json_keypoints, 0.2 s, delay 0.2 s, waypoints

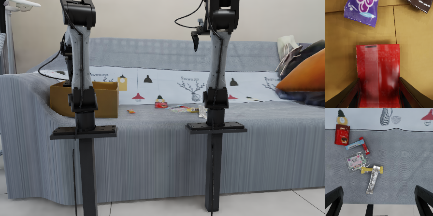R 272 -275 306, 46 -1 -89, 1 -100 2, 98. L 290 306 70, 28 -3 -96, -9 -100 0, 50. Camera -790 80 226, 97 -14 -18, -14 -99 0
{"right": {"points": [216.2, -273.2, 412.4, 271.1, -215.9, 304.7, 272.8, -334.0, 307.6]}, "left": {"points": [257.4, 308.9, 185.2, 287.2, 271.0, 70.0, 293.6, 340.4, 69.9]}}

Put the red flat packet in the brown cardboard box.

{"right": {"points": [216.1, -273.2, 412.4, 271.0, -215.9, 304.8, 272.6, -334.0, 307.6]}, "left": {"points": [264.4, 310.9, 173.8, 298.7, 273.5, 60.2, 305.6, 339.0, 59.7]}}
